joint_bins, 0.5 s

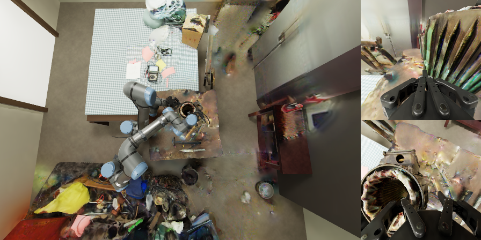R joints -31 -134 -56 -68 95 9, 515 472 177, 4 22 -98, 77 -63 -11, 75. L joints -1 -129 -145 48 31 41, 367 590 81, 86 34 -37, 37 -93 0, 0. Camera 480 245 1391, -5 14 -99, 94 35 0

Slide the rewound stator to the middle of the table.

127 129 126 131 128 126 217 125 128 128 131 130 125 0
